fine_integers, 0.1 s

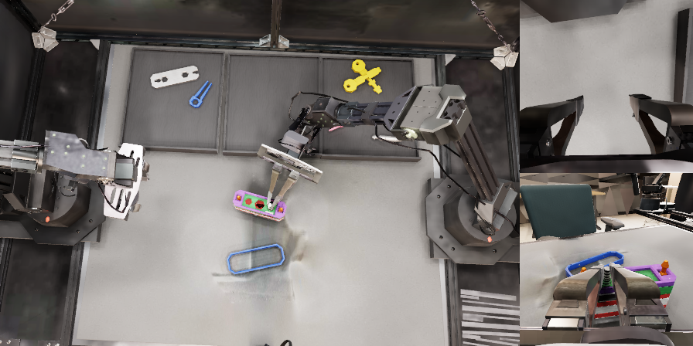R 8 -11 74, -92 38 -8, 39 92 0, 5. L 12 273 102, 1 -1 -100, 99 -13 1, 49. Camera -164 10 1061, 23 1 -97, 5 -100 0
844,-1135,7440,-3231,-16244,-3039,528,1219,27289,10250,23532,20568,-35,4863

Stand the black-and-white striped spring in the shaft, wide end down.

952,-1083,7526,-3222,-16256,-3071,0,1189,27281,10245,23535,20570,-44,4899
